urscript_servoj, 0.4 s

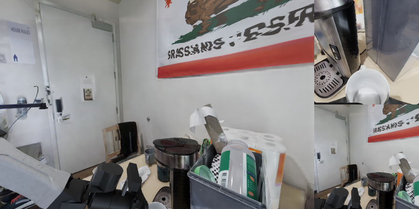R joints -19 104 59 20 3 2, 472 -168 141, 84 -34 -42, -37 -93 0, 70. Camera 276 -463 562, 62 77 -13, 78 -63 -1
servoj([-0.3283, 1.8154, 1.0250, 0.3551, 0.0485, 0.0269])
rq_move(14)

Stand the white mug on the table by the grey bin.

servoj([-0.4642, 1.8211, 0.9681, 0.4539, -0.0059, 0.0021])
rq_move(155)
